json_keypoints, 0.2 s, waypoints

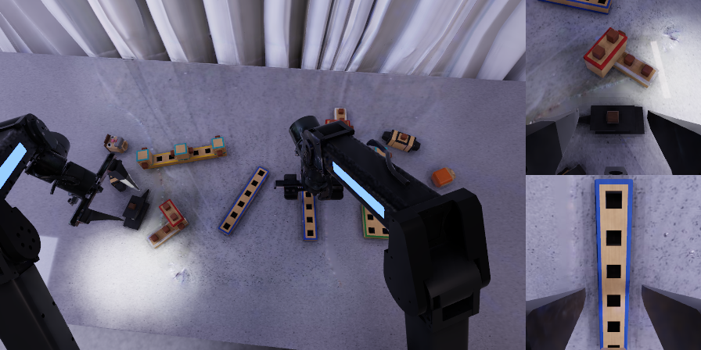R 405 -100 33, -2 0 -100, 0 100 0, 54. L 376 322 66, -18 -63 -76, -97 26 1, 76. Camera 150 -6 709, 42 3 -91, 2 -100 -2
{"right": {"points": [407.5, -99.8, 152.7, 405.0, -136.6, 32.7, 404.8, -62.9, 32.7]}, "left": {"points": [397.4, 397.8, 156.5, 329.8, 334.8, 66.1, 422.6, 310.1, 65.0]}}

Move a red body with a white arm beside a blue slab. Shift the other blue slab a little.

{"right": {"points": [412.6, -103.9, 176.3, 413.1, -155.7, 56.2, 412.8, -51.9, 56.3]}, "left": {"points": [399.5, 378.1, 190.0, 341.2, 328.6, 89.3, 417.0, 303.9, 89.1]}}
